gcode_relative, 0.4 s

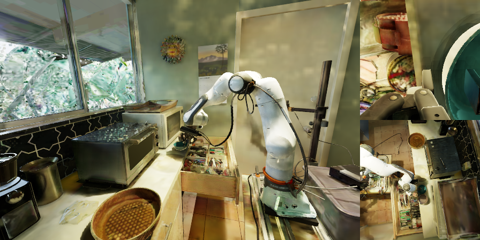R 572 -277 35, 27 0 -96, 96 0 27, 34. Camera 202 768 495, 36 -91 -21, -93 -36 -4

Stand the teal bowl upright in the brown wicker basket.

G91 G1 X0.4 Y-0.6 Z-0.7 A0.0 B0.0 C0.0 S0.0
